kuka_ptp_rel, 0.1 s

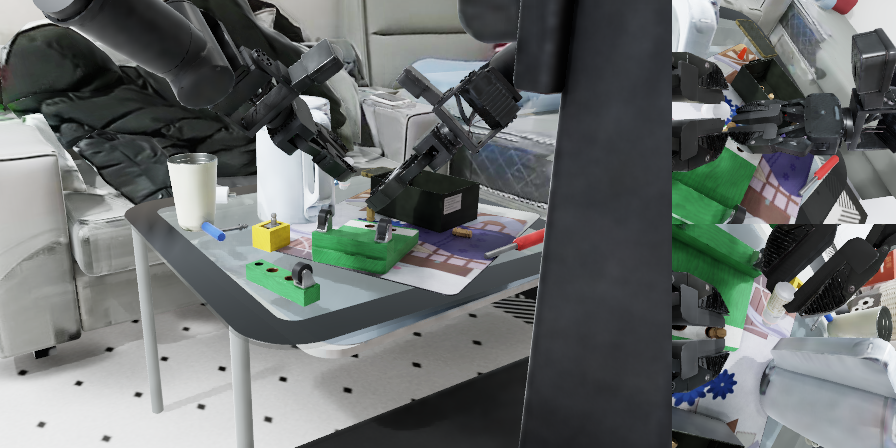R joints -31 -52 84 -118 -54 20 -30, 311 -32 70, 50 50 -70, 71 -70 0, 13. L joints -42 60 -83 -110 1 -6 -21, 315 29 141, 13 -80 -59, -84 22 -49, 15. Camera -527 573 387, 80 -50 -33, -53 -85 0

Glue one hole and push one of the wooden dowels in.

R: PTP_REL {A1 0.09, A2 0.33, A3 0.10, A4 0.35, A5 0.12, A6 -0.14, A7 -0.05}
R: GRIP(0.0)
L: GRIP(0.0)
